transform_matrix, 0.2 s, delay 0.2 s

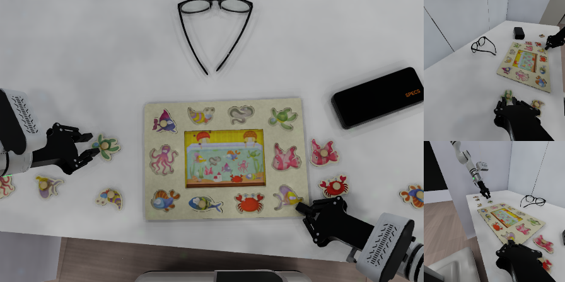R 221 -126 20, 42 72 -56, 86 -50 0, 0. L 330 259 41, 29 -49 -82, -88 -47 -3, 25. Camera 151 2 852, 23 4 -97, 1 -100 -4
right matrix: 0.281 0.864 0.418 0.221 0.483 -0.503 0.716 -0.126 0.829 0.001 -0.559 0.020; gripper: 0.000
left matrix: 0.372 -0.883 0.286 0.330 -0.732 -0.469 -0.494 0.259 0.571 -0.026 -0.821 0.041; gripper: 0.025

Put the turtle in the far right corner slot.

right matrix: 0.287 0.865 0.412 0.219 0.497 -0.502 0.708 -0.129 0.819 0.001 -0.574 0.015
left matrix: 0.342 -0.896 0.282 0.335 -0.704 -0.443 -0.555 0.239 0.623 -0.009 -0.782 0.020; gripper: 0.021
